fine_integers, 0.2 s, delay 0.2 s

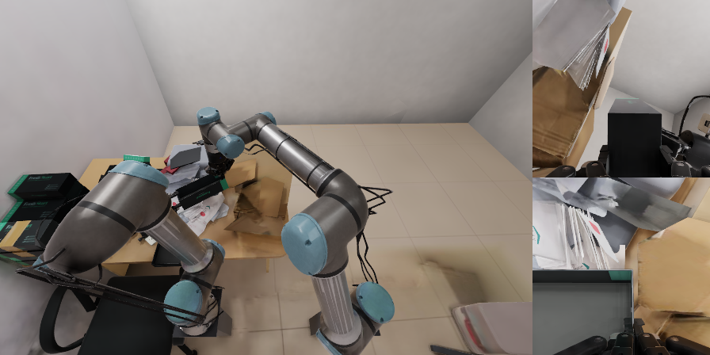R 472 233 281, 0 -1 -100, 53 -85 1, 3. L 375 406 247, 53 -85 5, 31 25 92, 49. Camera -120 53 987, 64 -1 -77, -1 -100 1
47187,23290,28106,30139,8591,-35,311,37502,40604,24727,13502,7074,1271,4899

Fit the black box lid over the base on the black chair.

47163,23311,28106,30171,8593,-60,1809,37483,40629,24732,13517,7059,1280,897
